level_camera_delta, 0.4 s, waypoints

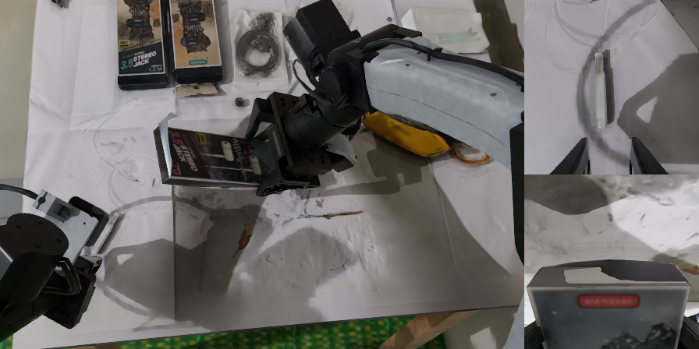R 31 657 297, -55 83 -15, 23 -2 -97, 70. L -183 673 172, 25 81 52, 89 1 -45, 26. Camera 713, 5 92 39, 100 -5 0

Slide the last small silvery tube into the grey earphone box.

R500500500500500500496 L502493510506496496501
